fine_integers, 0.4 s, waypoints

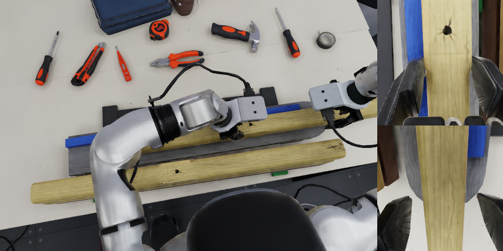R 235 -308 102, -1 18 -98, 100 -4 -1, 65. L 243 -98 97, -4 -50 -87, -100 5 2, 43. Camera 86 52 682, 30 -6 -95, -19 -98 0
23516,-30783,10172,-21638,-20801,-1816,6537,24276,-9835,9652,18701,-19576,4812,4298

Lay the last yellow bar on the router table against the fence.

23873,-16411,10212,-21523,-20904,-1717,6556,24700,4395,9675,18913,-19575,4845,0
